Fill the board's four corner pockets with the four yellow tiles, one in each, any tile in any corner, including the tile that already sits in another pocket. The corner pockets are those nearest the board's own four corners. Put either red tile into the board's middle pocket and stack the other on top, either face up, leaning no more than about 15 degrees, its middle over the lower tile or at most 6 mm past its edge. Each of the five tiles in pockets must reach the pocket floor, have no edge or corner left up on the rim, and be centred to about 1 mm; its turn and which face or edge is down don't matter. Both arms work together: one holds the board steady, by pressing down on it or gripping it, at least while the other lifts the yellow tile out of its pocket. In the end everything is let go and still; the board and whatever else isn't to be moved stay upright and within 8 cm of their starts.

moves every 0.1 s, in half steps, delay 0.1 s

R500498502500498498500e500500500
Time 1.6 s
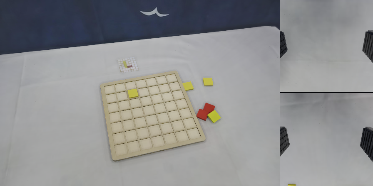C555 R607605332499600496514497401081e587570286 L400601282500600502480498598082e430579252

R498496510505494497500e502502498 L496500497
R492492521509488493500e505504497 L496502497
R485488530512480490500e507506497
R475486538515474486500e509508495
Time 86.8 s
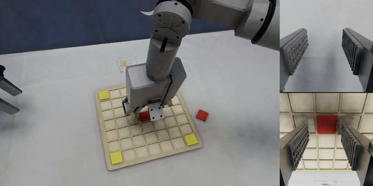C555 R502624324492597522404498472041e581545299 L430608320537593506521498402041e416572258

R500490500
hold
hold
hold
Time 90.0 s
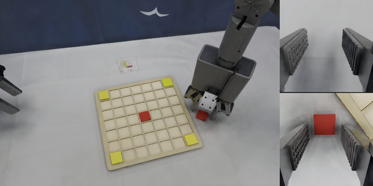C555 R539628327503600509411498546040e599568291 L430608320537593506521498402041e416572258

R500500500500500500493
hold
hold
hold
R500500500500500500480
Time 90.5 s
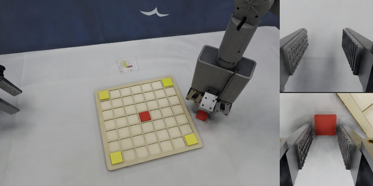C555 R539628327503600509411499545032e599568291 L430608320537593506521498402041e416572258

R500500500500500500480
R500500500500502500487
R500502500500500500490
R502498500500500500490
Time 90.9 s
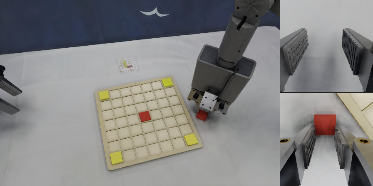C555 R539628327503600509411499545023e599568291 L430608320537593506521498402041e416572258

R502500500500500500490
R500488498
R500476500
R500482500
R500480502
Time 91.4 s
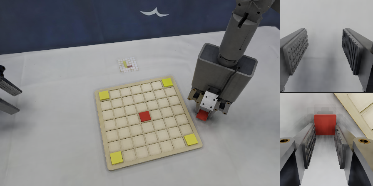C555 R539626326503600509411499545023e599568291 L430608320537593506521498402041e416572258

R500474500
R500480500
R500492502
hold
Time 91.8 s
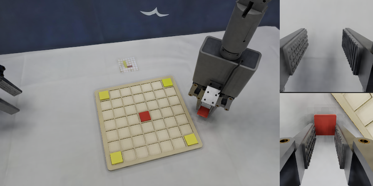C555 R539622326503600509411498545023e598566292 L430608320537593506521498402041e416572258

hold
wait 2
R488500498498494500490e491494503
R456502495498480500490e474480508
R422504493496462501490e455462513
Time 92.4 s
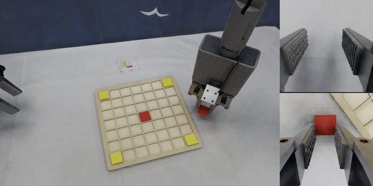C555 R537622326503600508409499541023e597564293 L430608320537593506521498402041e416572258

R398504489495450503490e440448516
R391502487498446502490e433436515
R396500490498444500490e427428512
R409498497502450500490e432428507
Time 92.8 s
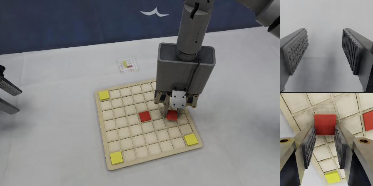C555 R516623324499600505400498504023e585554296 L430608320537593506521498402041e416572258

R426496504504460499490e441436502
R450496510504470499490e454448498
R472496507502482498490e476468498
R491496503502494498490e490488498
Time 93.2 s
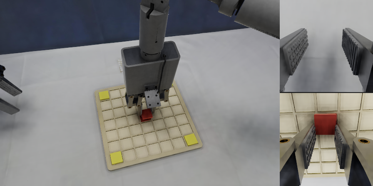C555 R502623325497600507403499476023e574541297 L430608320537593506521498402041e416572258

hold
hold
hold
hold
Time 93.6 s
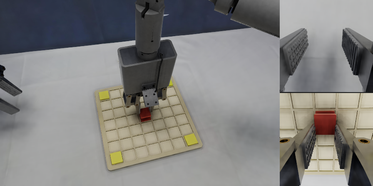C555 R501623325497600508403499475023e572540297 L430608320537593506521498402041e416572258

R500504502e502496502
R499512504e501488506
R501512504e501486506
R502506502e501494504
hold
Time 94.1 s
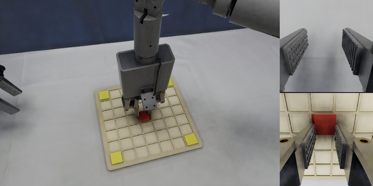C555 R500625324497600507404499474023e572538297 L430608320537593506521498402041e416572258

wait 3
R502502502
R502502502
R502502502
R504504503
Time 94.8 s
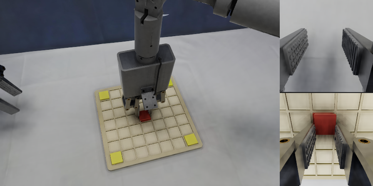C555 R501625325497600507403499474023e572538297 L430608320537593506521498402041e416572258

R502502502498500500520
R500500500498500502520
R500500500500500500517
R500502500500500500505
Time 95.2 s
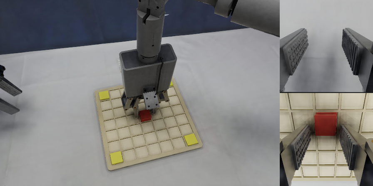C555 R501626325497600506403499474039e572538297 L430608320537593506521498402041e416572258

R500500500
hold
hold
R500490500
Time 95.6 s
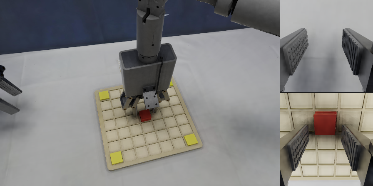C555 R501626325497600506403499474041e572538297 L430608320537593506521498402041e416572258

R500480500
R500478500
R500476500
R500486502
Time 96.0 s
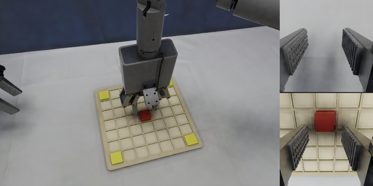C555 R501622325497600506403499474041e573537298 L430608320537593506521498402041e416572258

hold
hold
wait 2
R503500496e504506501
R512496488498502500500e514518502
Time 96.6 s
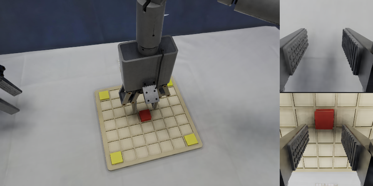C555 R501621325497600507403499474041e574537298 L430608320537593506521498402041e416572258

R523490482496504501500e526532502
R538486480494508501500e538546502
R553480485496514501500e547554500
R568476495498518502500e555560497
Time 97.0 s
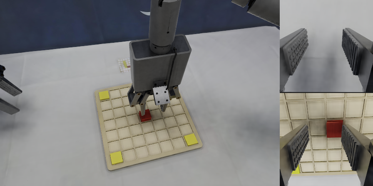C555 R508617322497600504402498479041e579544299 L430608320537593506521498402041e416572258

R582474506500522502500e558560494
R594476510502526500500e558558492
R595480512502526498500e555552489
R589484511502524498500e547544488
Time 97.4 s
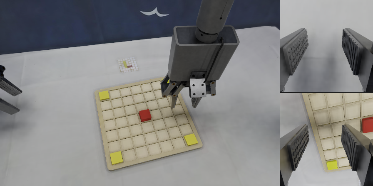C555 R526612323498600505400498496041e591556298 L430608320537593506521498402041e416572258

R571488510504520499500e539534488
R544494505502512498500e523520494
R516498503e511508498
hold
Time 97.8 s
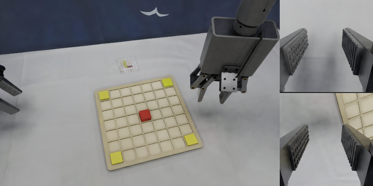C555 R539609325499600507400499508041e597562296 L430608320537593506521498402041e416572258

hold
hold
hold
hold
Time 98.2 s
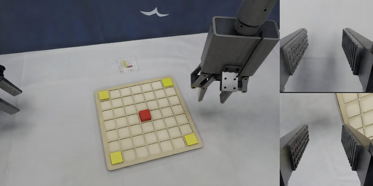C555 R539609325499600507400499509041e598562296 L430608320537593506521498402041e416572258

hold
hold
hold
hold
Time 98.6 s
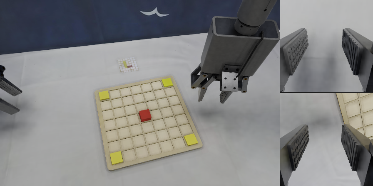C555 R539609325499600507400499509041e598562296 L430608320537593506521498402041e416572258

hold
hold
hold
hold
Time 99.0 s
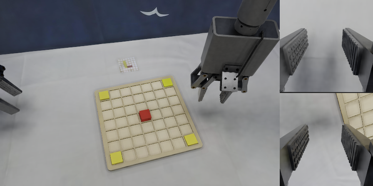C555 R539609325499600507400499509041e598562296 L430608320537593506521498402041e416572258

done
